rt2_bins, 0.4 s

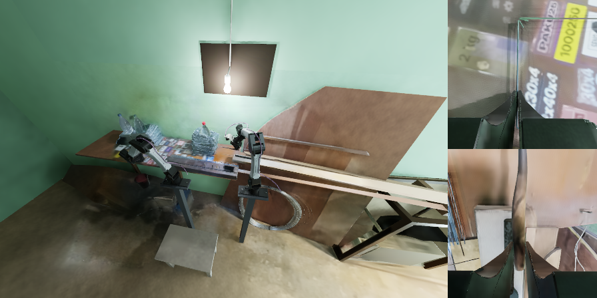R 373 -140 123, 20 43 -88, 98 -11 17, 12. L 213 739 21, 86 15 -48, 17 -98 0, 2. Camera -632 -168 934, 77 11 -63, 14 -99 0

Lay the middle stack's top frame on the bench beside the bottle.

0 90 137 141 131 157 106 255 128 127 128 127 128 128 217
